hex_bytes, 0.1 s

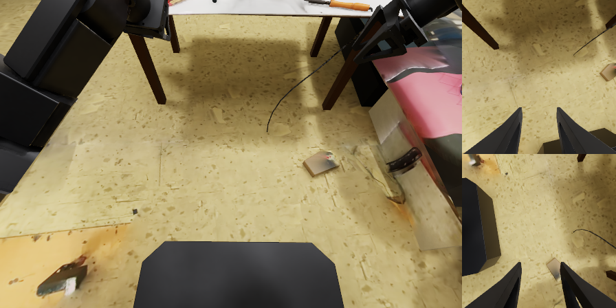R 268 263 398, -52 85 11, 21 1 98, 42. L -159 262 457, 12 85 52, 97 0 -23, 38. Base. Camera 365, 0 87 50, 100 0 0

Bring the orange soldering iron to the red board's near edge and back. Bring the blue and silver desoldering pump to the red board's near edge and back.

8008008008008008009448008008008008008009FF83F7F7800
